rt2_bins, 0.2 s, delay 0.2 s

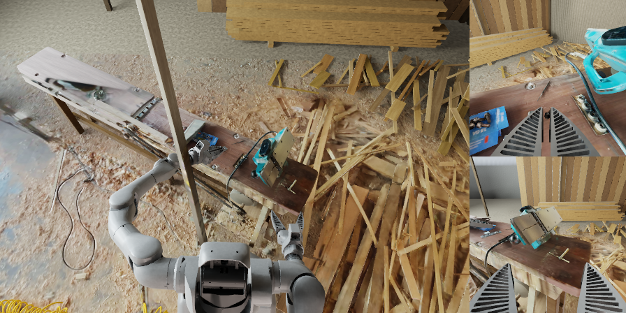R 332 -262 152, 92 -2 -39, -2 -100 0, 119. L 732 52 68, 60 -63 -49, -73 -68 -1, 11. Camera -161 -19 1346, 55 0 -83, 2 -100 2

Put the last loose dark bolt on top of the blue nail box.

0 128 128 128 128 128 128 2 143 143 129 127 127 146 255
